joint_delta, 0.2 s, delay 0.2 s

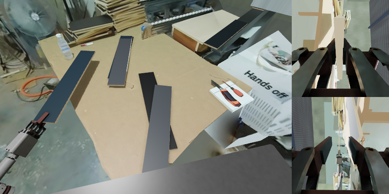R joints 47 -68 -138 -90 34 -60 49, 116 -123 74, 95 32 0, 0 -1 -100, 35. L joints -61 -70 88 -105 41 -29 -148, 563 403 90, 88 -47 2, -1 2 100, 10. Torso joints 542. Base. Head -12 52. Camera 113 -11 696, 61 -13 -78, -20 -98 0

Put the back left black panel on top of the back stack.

R500500500500500500500501 L498499501500497500510490 E501499
